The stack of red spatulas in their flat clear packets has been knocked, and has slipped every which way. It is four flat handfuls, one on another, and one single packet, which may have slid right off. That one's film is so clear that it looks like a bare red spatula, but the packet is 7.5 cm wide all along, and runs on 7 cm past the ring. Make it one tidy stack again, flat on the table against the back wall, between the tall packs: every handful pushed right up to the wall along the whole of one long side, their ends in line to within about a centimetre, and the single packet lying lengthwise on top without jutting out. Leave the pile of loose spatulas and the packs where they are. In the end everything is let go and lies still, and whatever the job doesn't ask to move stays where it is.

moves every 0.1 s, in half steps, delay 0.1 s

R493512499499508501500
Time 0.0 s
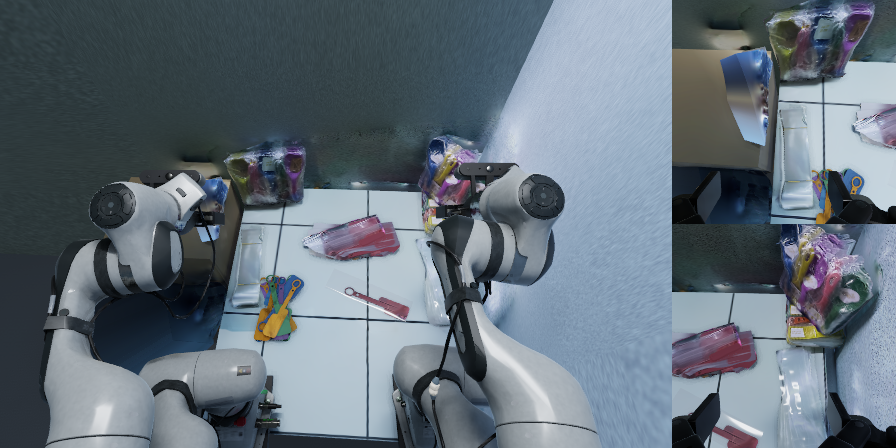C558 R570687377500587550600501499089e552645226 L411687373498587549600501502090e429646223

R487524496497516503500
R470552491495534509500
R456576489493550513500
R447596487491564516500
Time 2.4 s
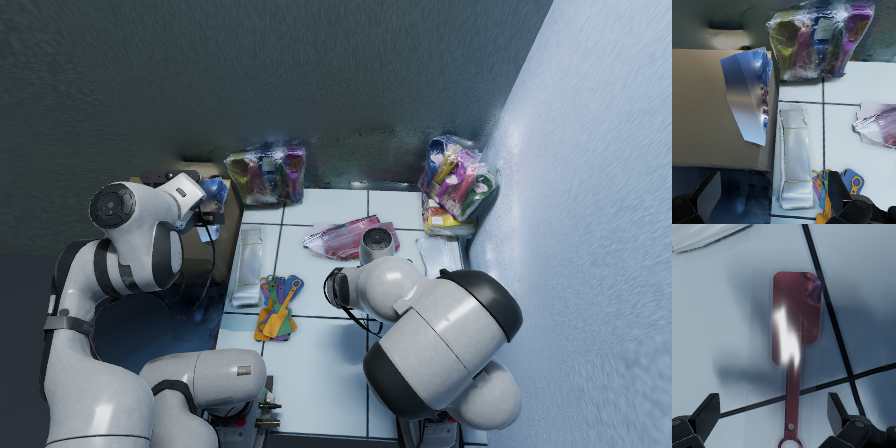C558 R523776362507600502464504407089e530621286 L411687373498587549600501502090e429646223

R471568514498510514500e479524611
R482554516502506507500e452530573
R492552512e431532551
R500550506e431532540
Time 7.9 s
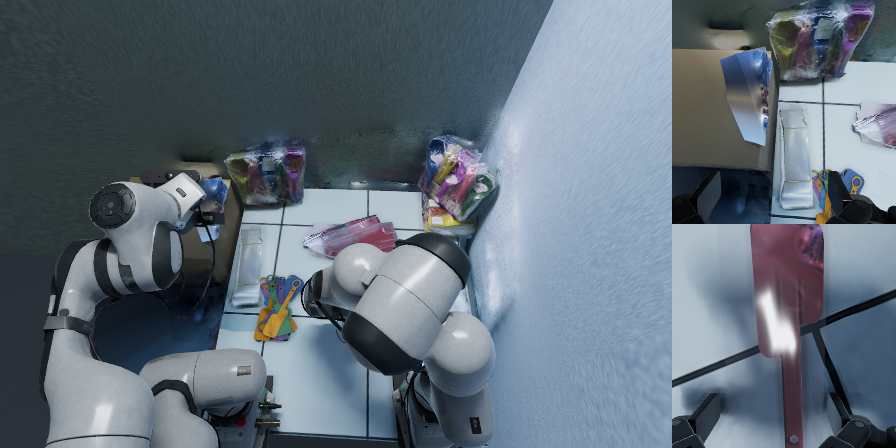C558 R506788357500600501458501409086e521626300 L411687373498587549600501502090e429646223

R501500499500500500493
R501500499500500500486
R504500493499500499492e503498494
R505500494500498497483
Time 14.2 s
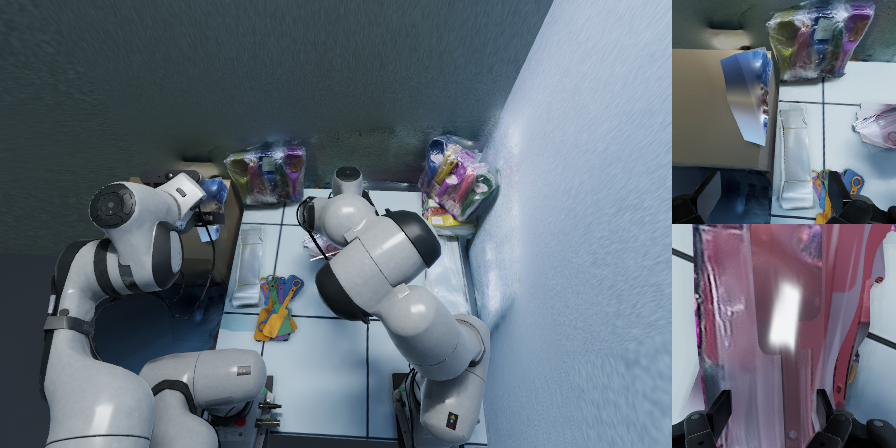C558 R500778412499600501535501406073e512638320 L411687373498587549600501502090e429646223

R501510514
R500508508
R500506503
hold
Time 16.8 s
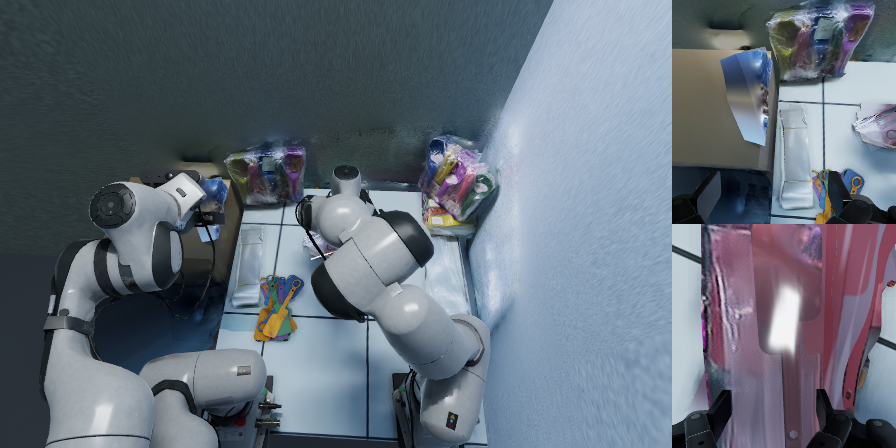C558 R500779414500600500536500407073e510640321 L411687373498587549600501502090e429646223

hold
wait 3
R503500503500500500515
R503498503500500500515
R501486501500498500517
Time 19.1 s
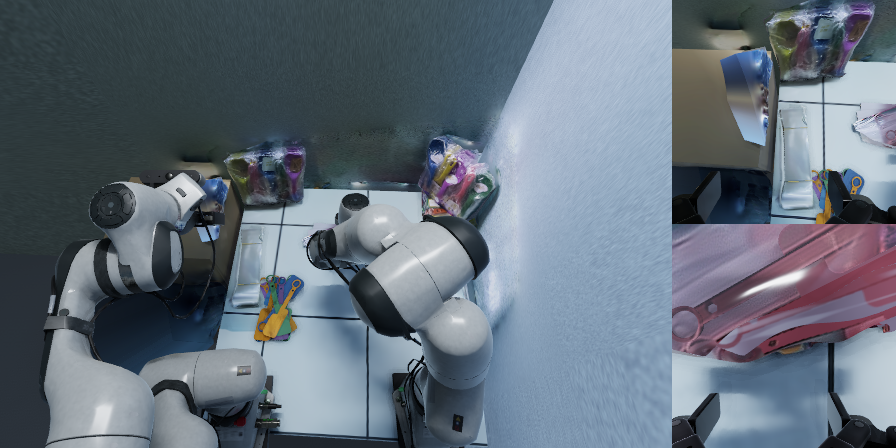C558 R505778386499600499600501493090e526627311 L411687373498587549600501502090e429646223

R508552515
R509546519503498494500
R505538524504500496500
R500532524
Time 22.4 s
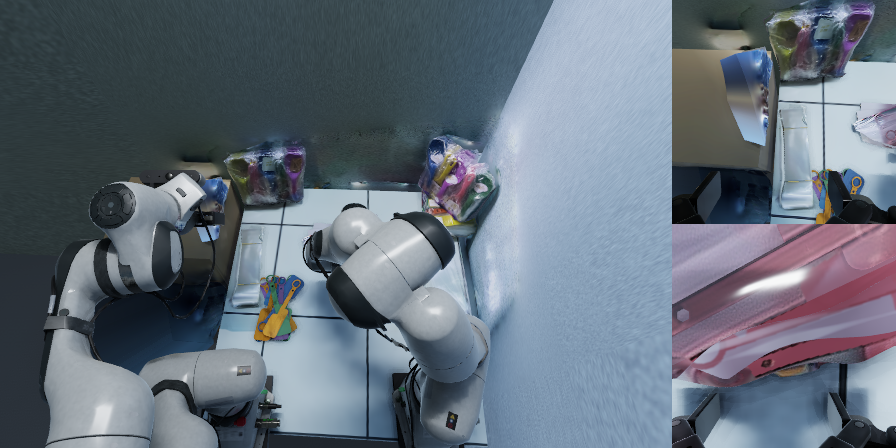C558 R506789388499600500600501494090e517633316 L411687373498587549600501502090e429646223

R508484515
R511486521
R514488526
R516488533
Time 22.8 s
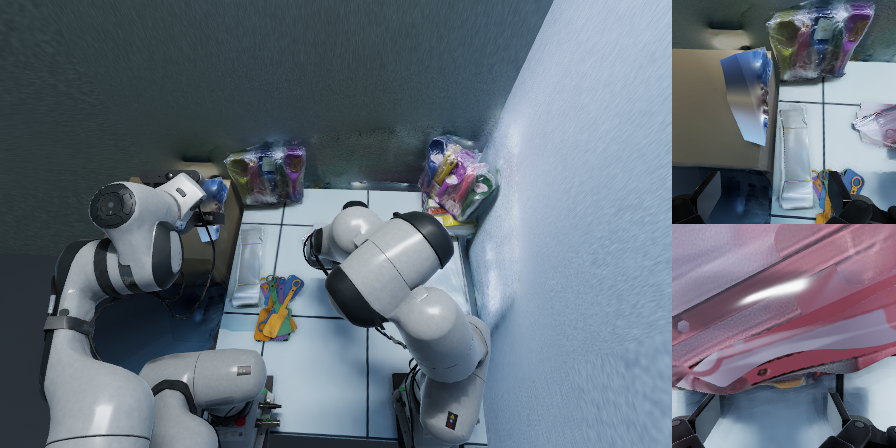C558 R506788391499600502600501494090e516634317 L411687373498587549600501502090e429646223

R517488537
R517486540
R516486542
R516486542e495510512
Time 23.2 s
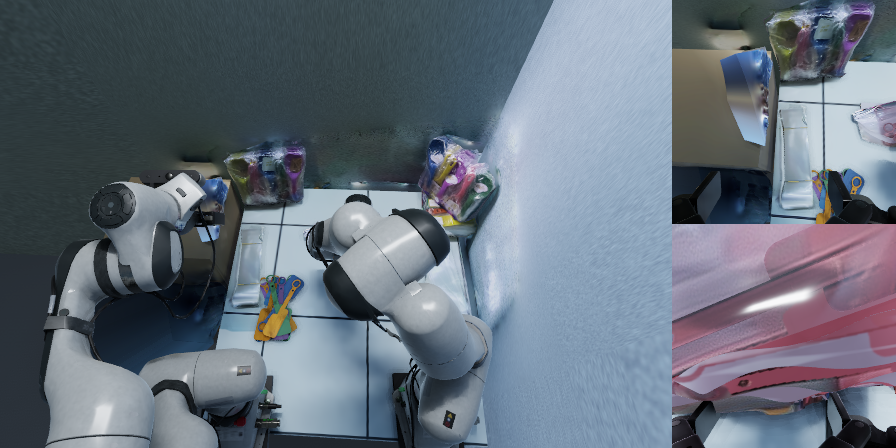C558 R509789397500600501600500494090e515636320 L411687373498587549600501502090e429646223

R516484545e493510513
R516484545
R513484545
R512484543
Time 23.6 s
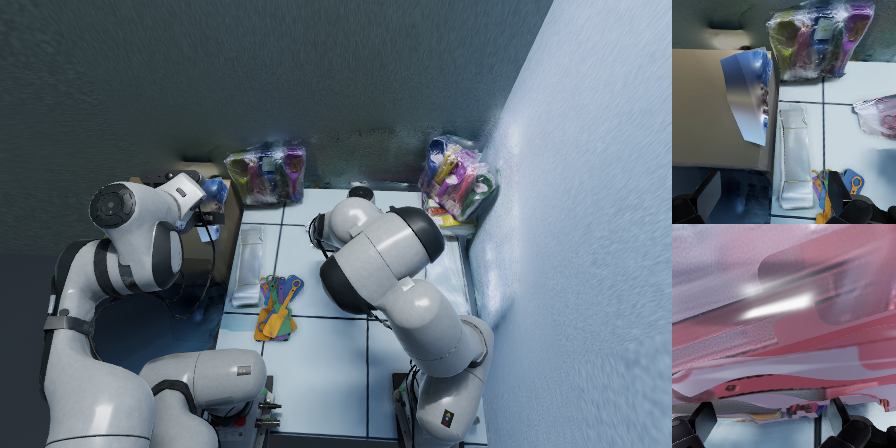C558 R511789403501600501600500495090e514638323 L411687373498587549600501502090e429646223

R513484542
R512484541
R512484538
R510484536
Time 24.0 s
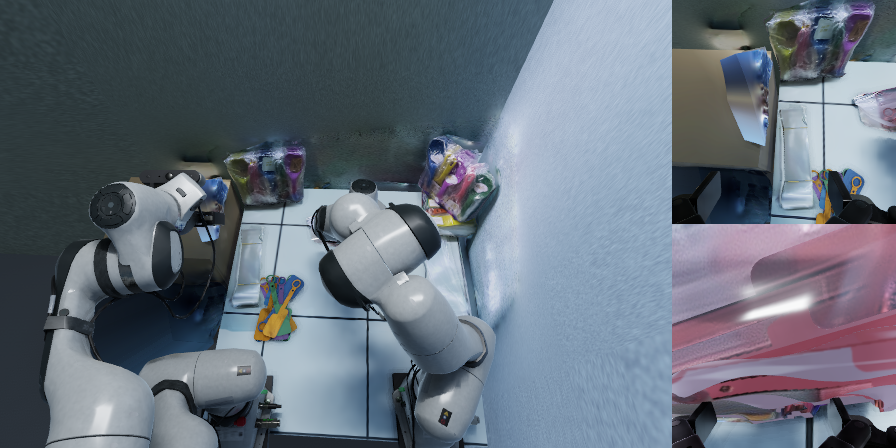C558 R513789410500600501600500495090e514641326 L411687373498587549600501502090e429646223

R509484535
R509484535
R509484535
R510484536
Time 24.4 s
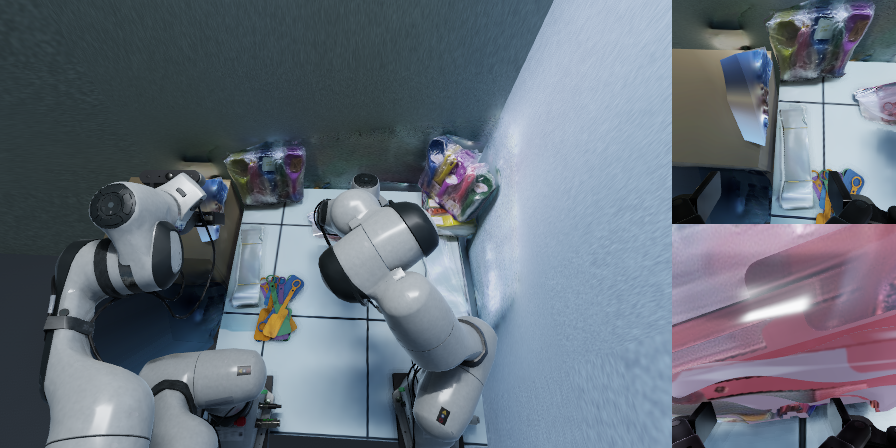C558 R515789415500600501600500495090e513643329 L411687373498587549600501502090e429646223

R510484536
R510484536
R510484536
R510484536e495514512
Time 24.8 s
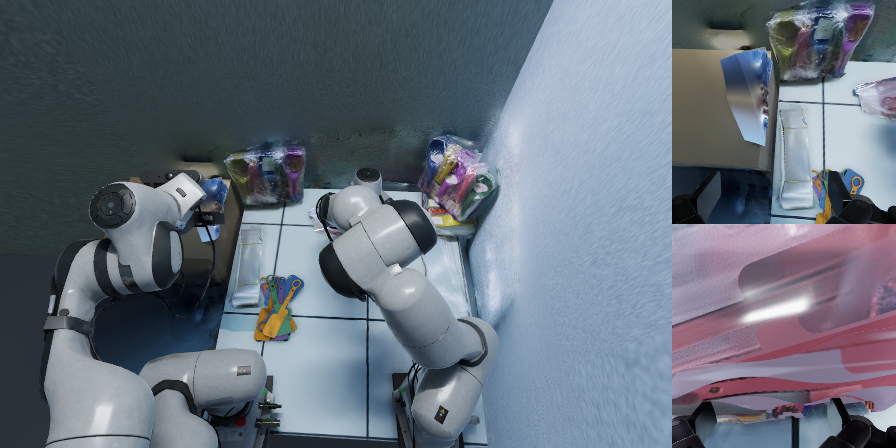C558 R517789420500600500600500495090e513645331 L411687373498587549600501502090e429646223

R510484536e495514512
R510484539
R512484541
R514484540
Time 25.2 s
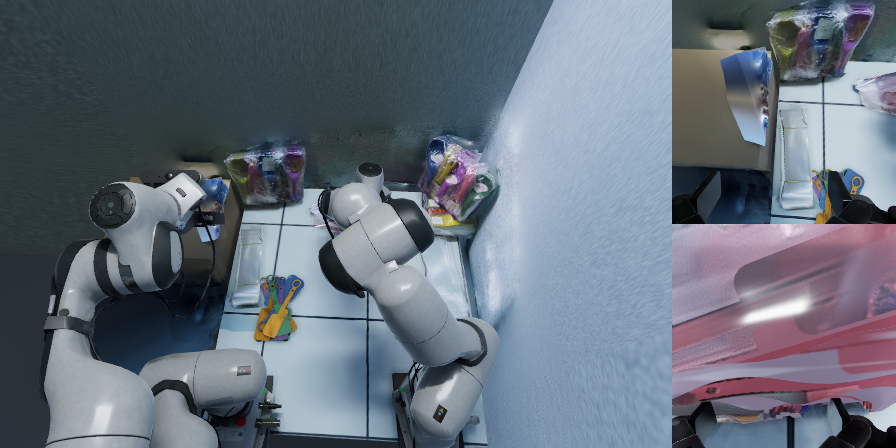C558 R518789425500600500600500496090e513647334 L411687373498587549600501502090e429646223

R514484540
R514484540
R514484540
R514484540
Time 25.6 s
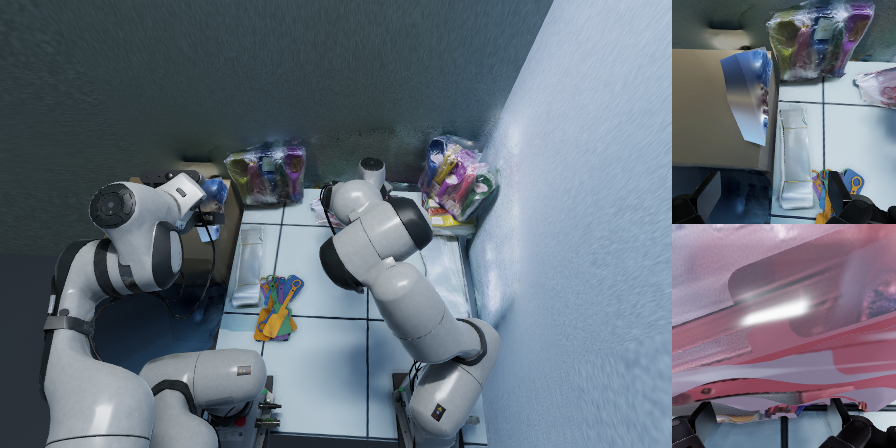C558 R519789430500600500600500496090e513650337 L411687373498587549600501502090e429646223

R514484540
R514484540
R513486542
R512486541
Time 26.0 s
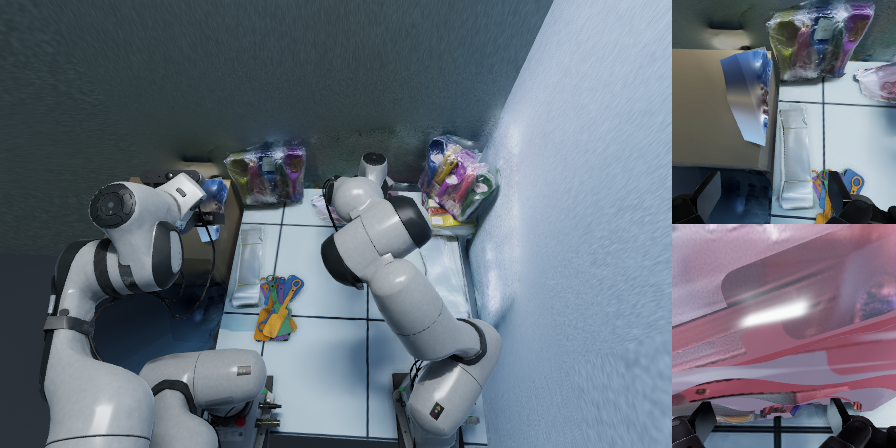C558 R521789435500600500600500496090e514652340 L411687373498587549600501502090e429646223

R510488539
R509488538
R509488538
R509490535
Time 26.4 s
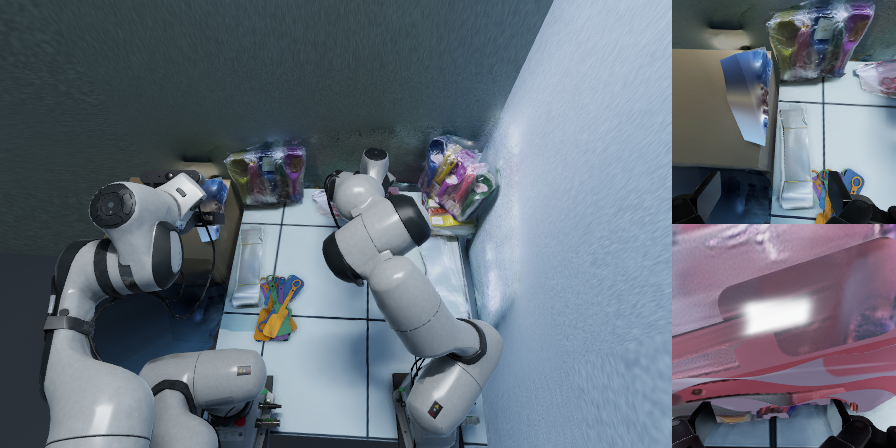C558 R522789439499600500600501496090e514655342 L411687373498587549600501502090e429646223

R509490535
R509492535
R508492527e495518509
R507492525e493518507
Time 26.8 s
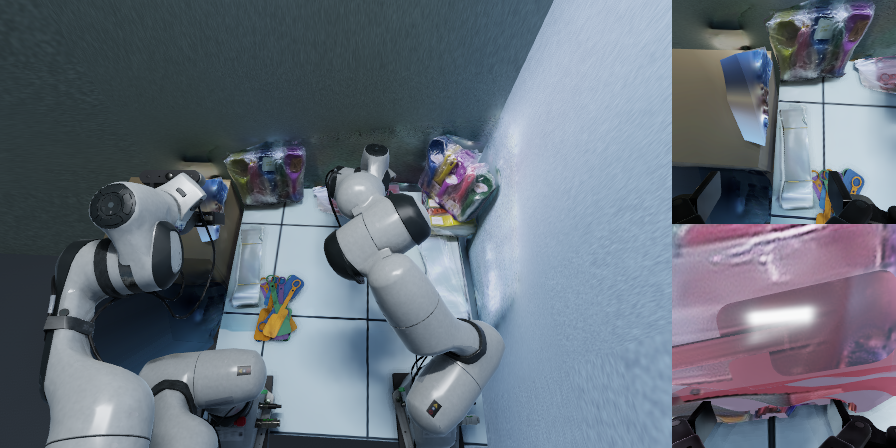C558 R523789443499600500600501496090e515657344 L411687373498587549600501502090e429646223

R507492525
R508492524
R507492525
R500500500500500500500
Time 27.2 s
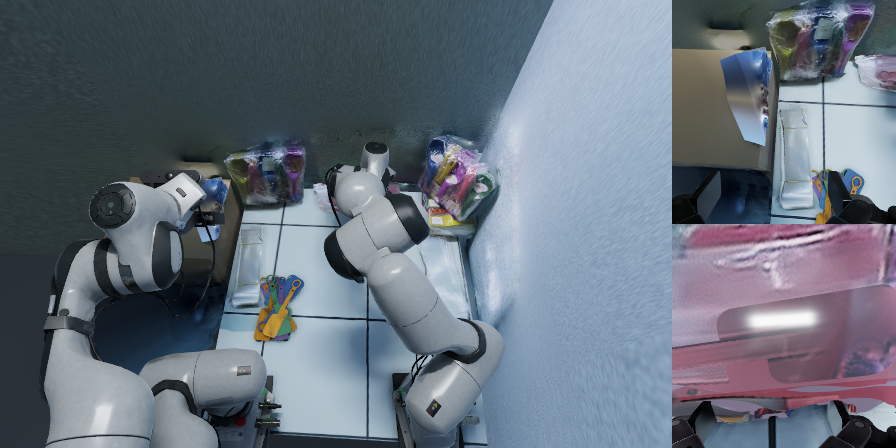C558 R523789445499600500600501496090e515658345 L411687373498587549600501502090e429646223

hold
R500498497
R501496496
R501494496
R501492496
R501490496
R501488493
R501486493
R501484493
R501482493
R501480493
R502478491
R502476491
R502476491
R502474491
R502472491
R501468493500502497500
R501468496
R501466499
R503466503
R502468507
R503468511
R502468515
R504468517
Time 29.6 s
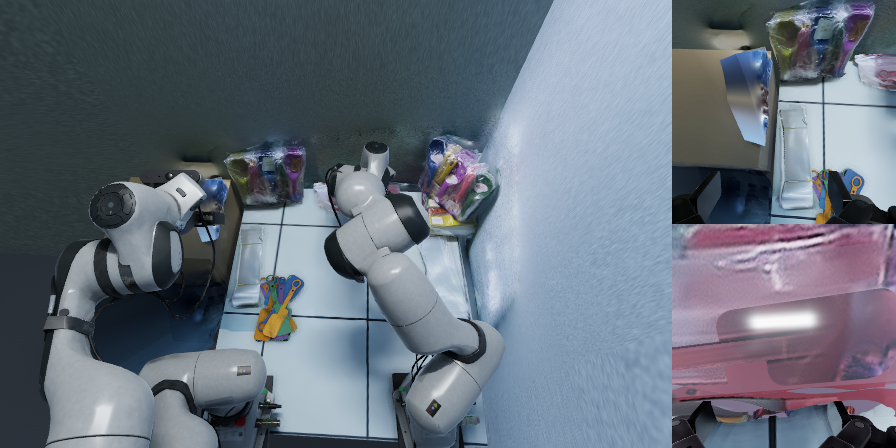C558 R522789445499600500600501496090e515659345 L411687373498587549600501502090e429646223

R504468517
R505468515
R506468514
R506468514
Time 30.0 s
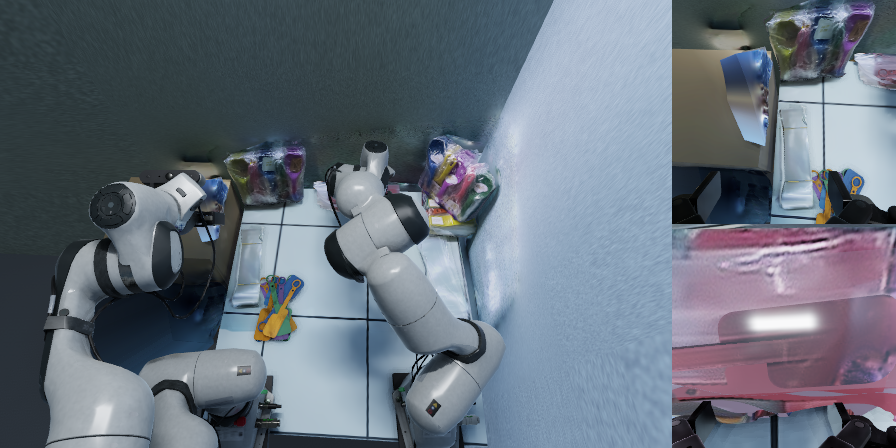C558 R522789446499600500600501496090e515659346 L411687373498587549600501502090e429646223

R506468511
R506468511
R507472507
R506476505
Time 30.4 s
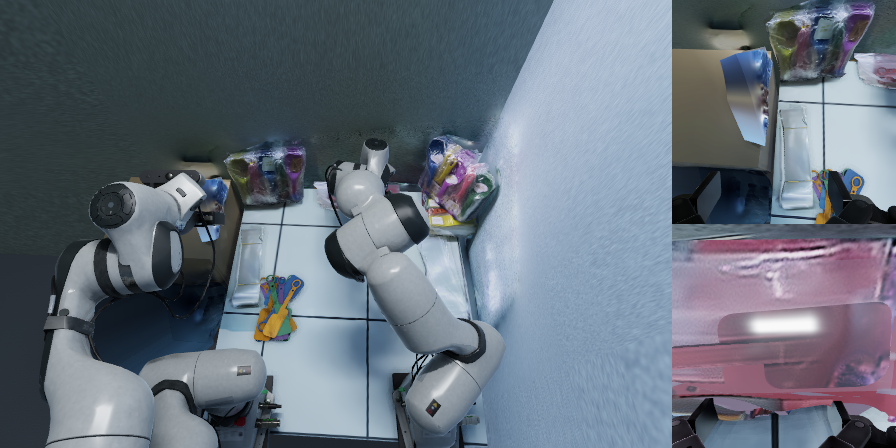C558 R522787447499600499600501496090e515659346 L411687373498587549600501502090e429646223

R504482504
R503484506
R503484506
R503484506
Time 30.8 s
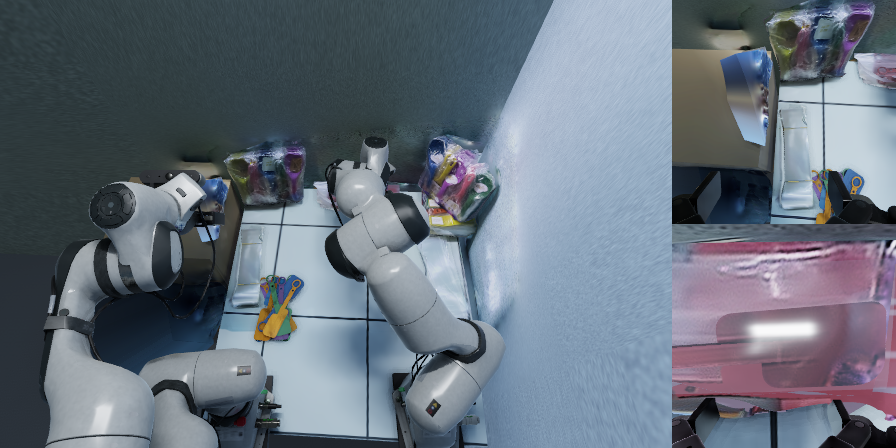C558 R523787447499600498600501496090e515659346 L411687373498587549600501501090e429646223

R503484503 L507510510499506504500
R503484500 L515520519499512507500
R501482493 L536546544498528517488
R502482486 L554572566495542526488
R502478477 L569596582494552533478
R504474469 L578608593492558536489
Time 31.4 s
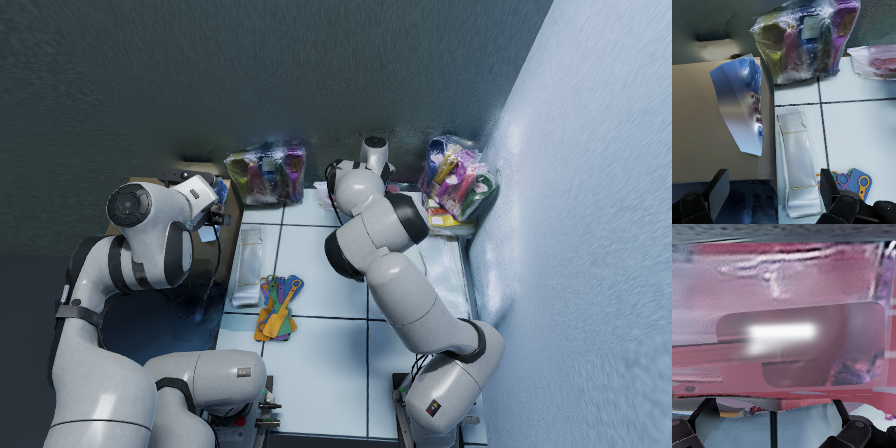C558 R523786447500600498600500496090e515659346 L415692378498587550599509488078e426642227

R507470460 L579612597492560539480
R506470452 L578612599490562540490
R512474451503496503500 L577610600490562540481
R516478453503490503500 L577608600490560540490
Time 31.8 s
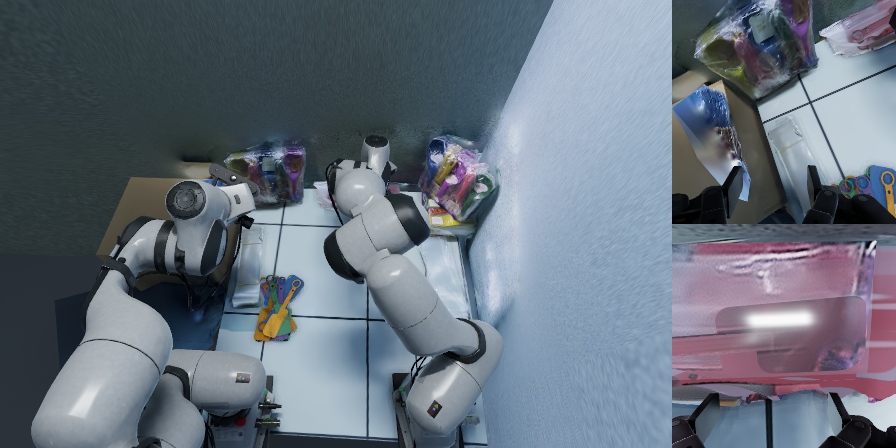C558 R524783445501600499600499495090e515657344 L426707391496587549587527459058e422629243

R525482458504482501500 L577604603492560539481
R532484462504476501500 L577602606492560539489
R534486466506474503500 L577602609490562537481
R535486467504472504500 L574604611490560537489
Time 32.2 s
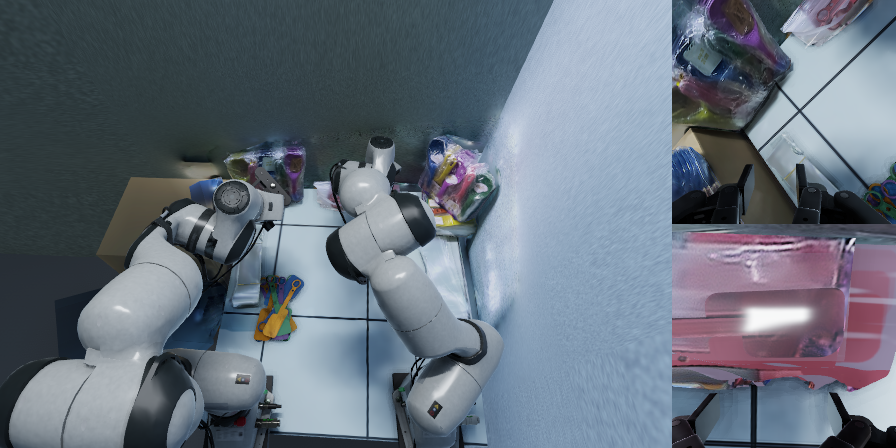C558 R528781444501600501600499501090e516653342 L438723404493587549563541435039e425620267

R536488470504472504500 L570604613492560539481
R537488472504472504500 L571604614493560537489
R536488473504472504500 L574606614493558534480
R534488472506472505500 L579606616494556533489
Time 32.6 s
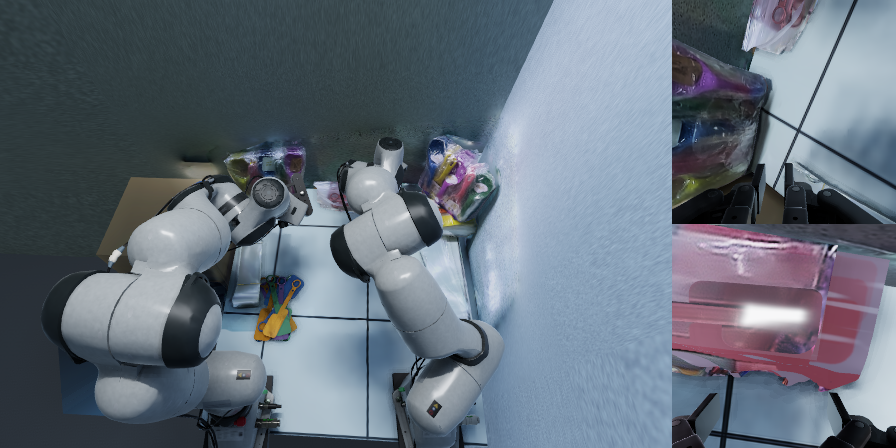C558 R535780443501600503599499513090e519650341 L449737417490587548528549417019e429618294

R530488473506472505500 L576604616496550529483
R527490476506474505500e523470486 L570602616495546526492
R523492483503480506500e521478492 L553596617497532519492
R519494491503486506500 L542588617498520514500
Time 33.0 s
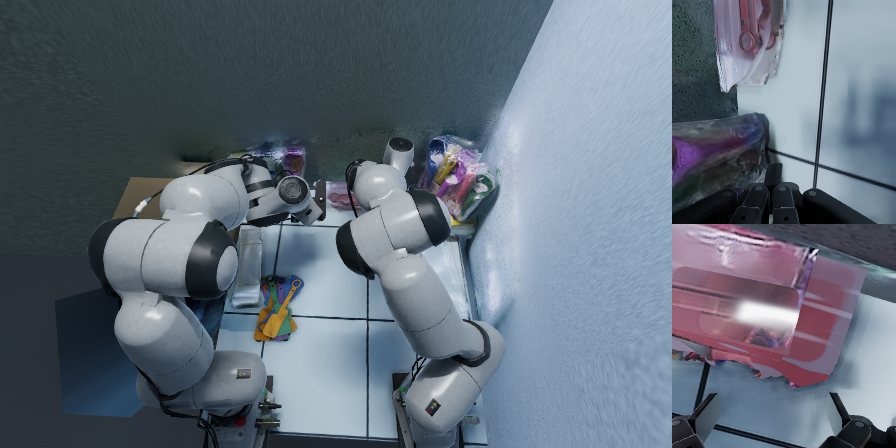C558 R541778443501600505597498524090e521648342 L459752432490587548497548412002e430625318

R518498498503490506500 L530580615499510510500
R517500505502494507500 L519574612502506507500
R512500508502494507500 L513558593502504504499
R505502507502494507500 L506546573
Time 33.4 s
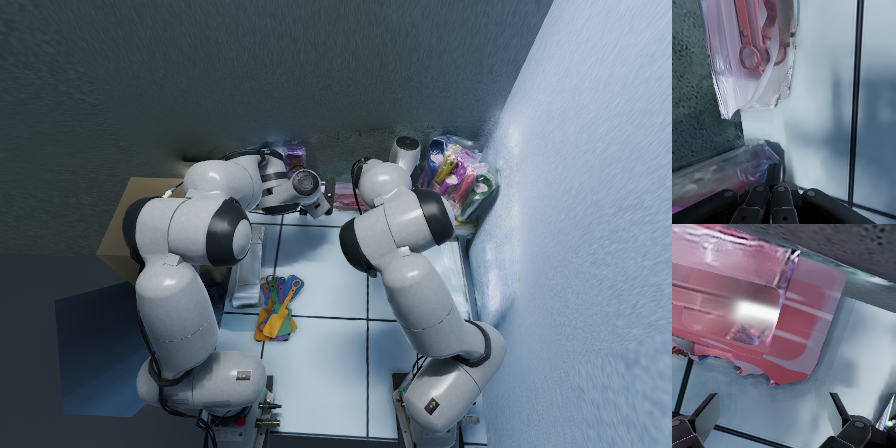C558 R546778444501600506596498527090e523648342 L464763446490587548490547412001e431635335

R494506500500494506500 L502526548502502504499
R488508495499496507500 L500510530503502506499
R486510492497496506500 L499500518502502507499
R485512489497496506500 L498498511502502507499
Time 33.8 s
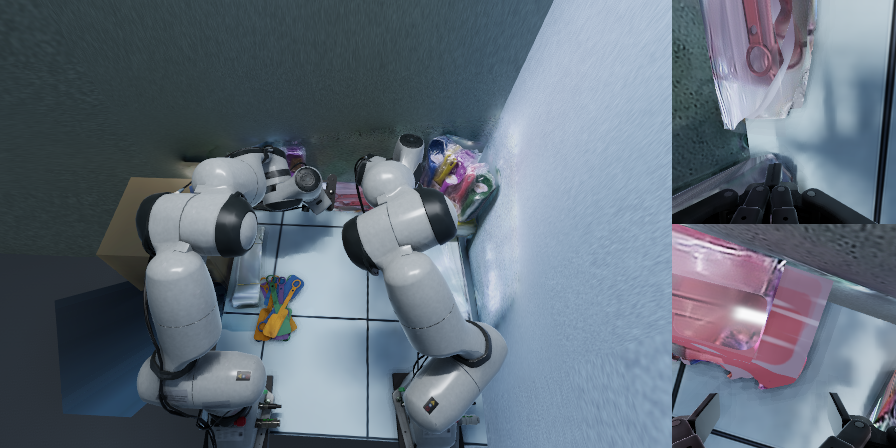C558 R548776446500600507596498527090e524648343 L465768452491587548490547412001e431640342

R487512491499496504500 L496498510502502507499
R490512491499496504500 L495500509
R491510492499496504500 L495500506
R495508493 L496502504
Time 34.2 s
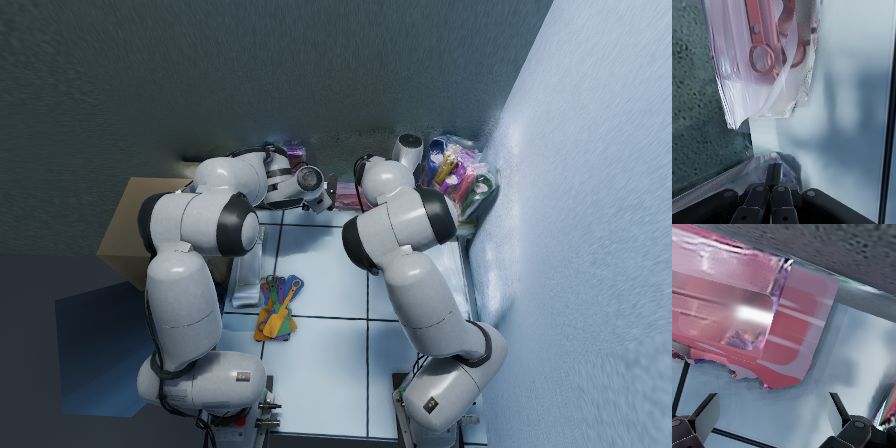C558 R546777445499600506596499528090e524648343 L465768453489587548489547413001e432640342

R497506494 L497502503
R498502496
R498500496
hold
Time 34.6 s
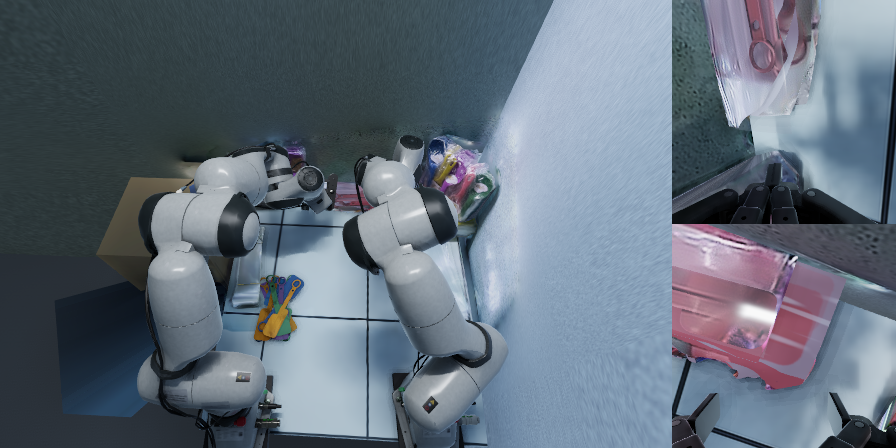C558 R546778445498600506596500529090e525648343 L465768454488587549488547413001e432641342

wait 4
R497500500 L502504510
R497502503 L501508520
R496506504 L500520544500500503499
R498510509 L500530565
R499514513 L500540576499498504499
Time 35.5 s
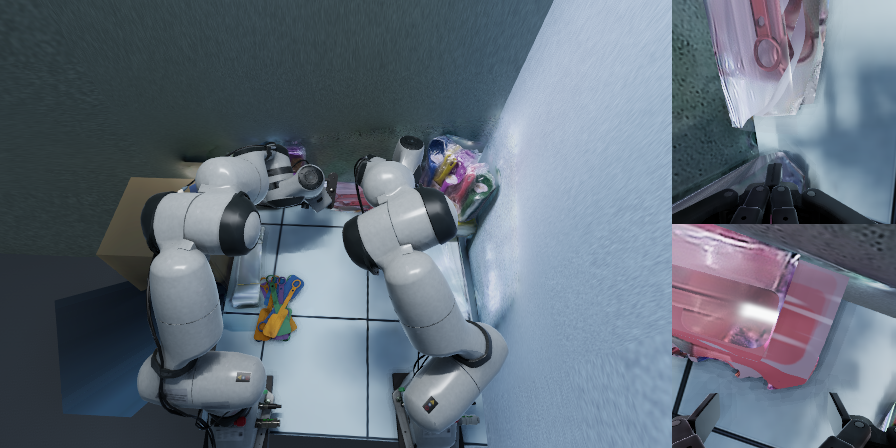C558 R545778445497600506596501529090e524649343 L464769457488586549487548413001e432643344

R501520517 L505548580
R502524521 L509550570
R504528525 L511550559
R507528528 L509544546
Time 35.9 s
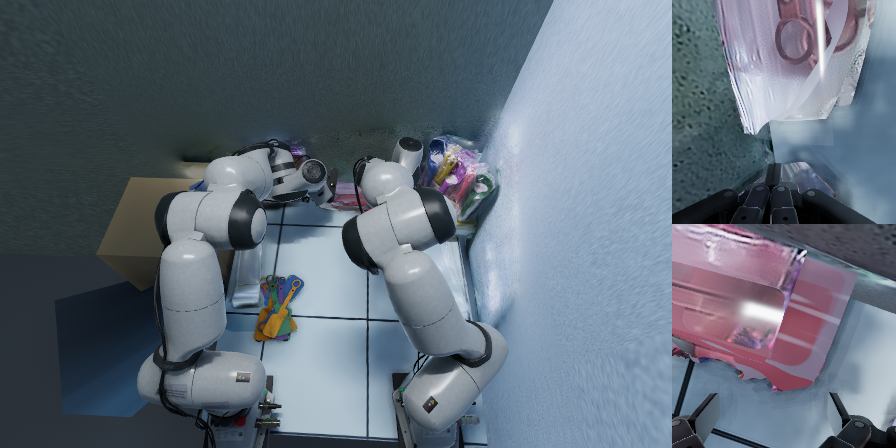C558 R545780444497600505596502529090e524649344 L464775467485586549485548413001e433651351

R507528528 L507536536
R508526527 L505528527
R507524525 L507522520
R505520524 L508516512
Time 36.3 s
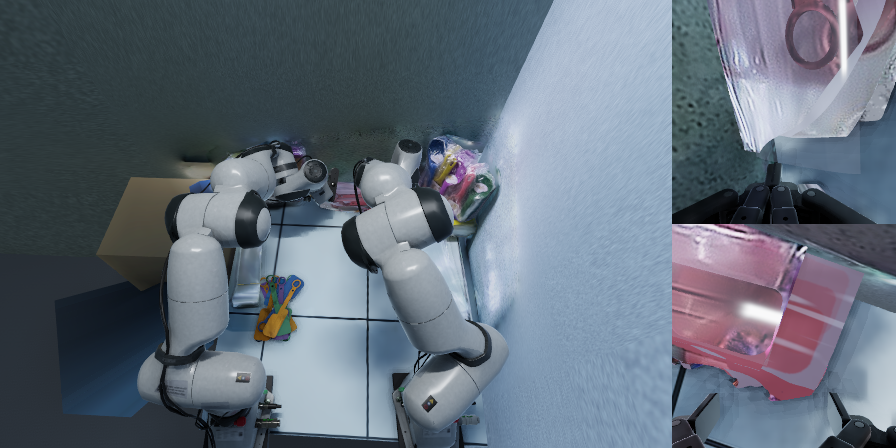C558 R545784445497600504596502529090e524652346 L464781472486586549485548413001e433658355

R505518524 L507514510
R505516524 L512510505497498492499
R505514524 L514506502498498487499
R507512522 L520504502498498479499
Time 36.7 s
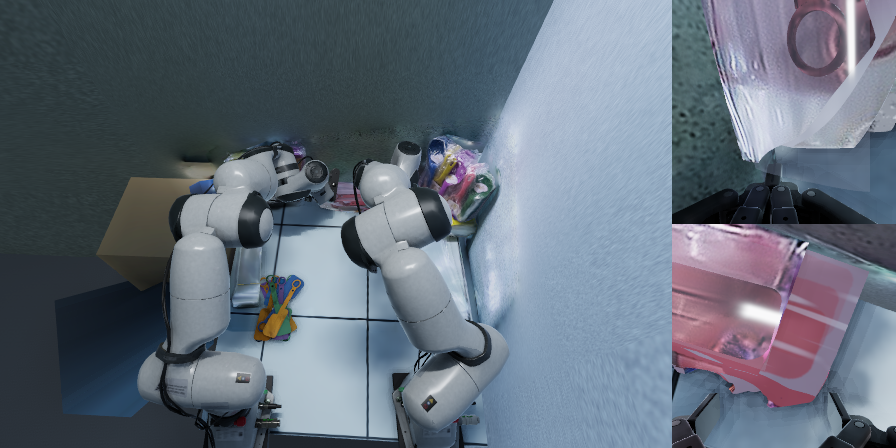C558 R545786445497600504596502529090e524653347 L465783474486586549486547413001e434661357

R507510522 L524504500498498476499
R505508521 L518502501496498478499
R505508521 L523504499498498476499
R505508521 L528502496497498473499
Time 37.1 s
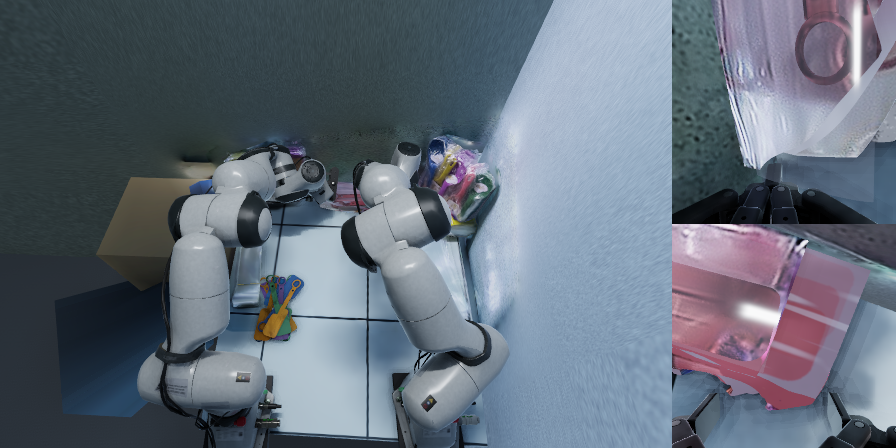C558 R545786445497600504596502529090e524654347 L466783474491587549489548413001e433661357

R505508521 L528502496498498476499
R505508518 L531502493496500478499
R503506514 L534504493496500480499
R502504507 L534504490496500483499
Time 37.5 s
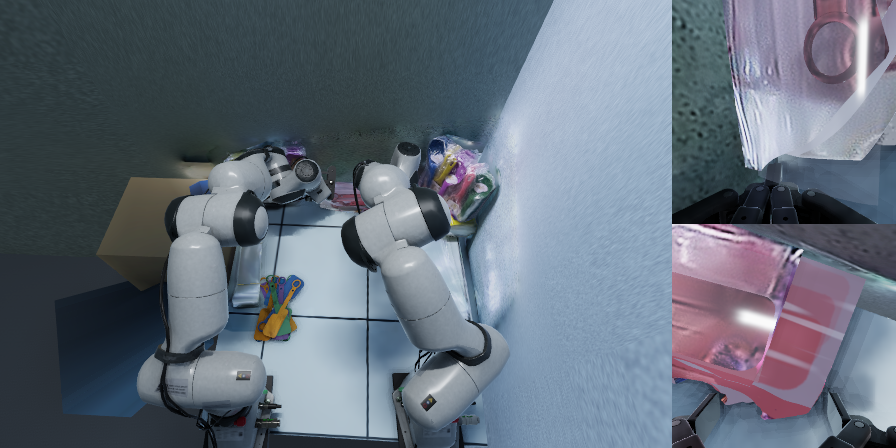C558 R545787447498600506596501529090e524655348 L467784475496587549493549413001e431662358

L534504490498500485499
L524502492497500486499
R499496499 L517500494497498489499
R499496499 L514500494497498489499
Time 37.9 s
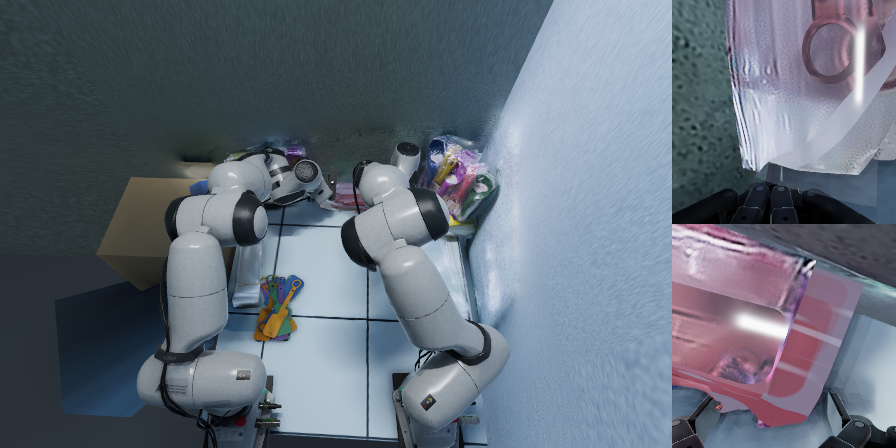C558 R546788448498600506596500529090e524656349 L469784474499587549493549413001e430663358

R499496499 L511500494495498490499
R500496497 L508500494497500492499
R500496497 L504500496
R500496497 L501500496
